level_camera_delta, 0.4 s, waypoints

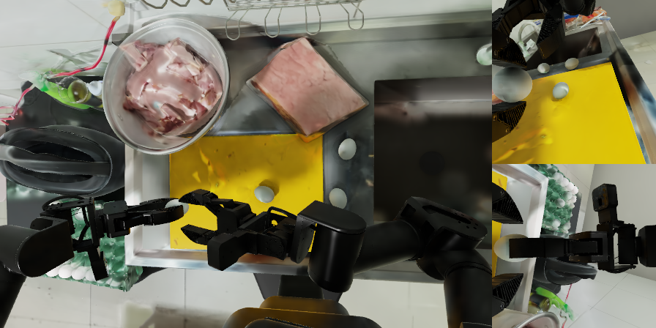R -249 688 -114, -92 39 9, 0 -21 98, 60. L -285 721 -106, 85 51 13, -53 82 20, 41. Camera 1081, -16 99 0, 99 16 0

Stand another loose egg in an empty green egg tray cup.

R498466509495505500501 L500500500500500500494
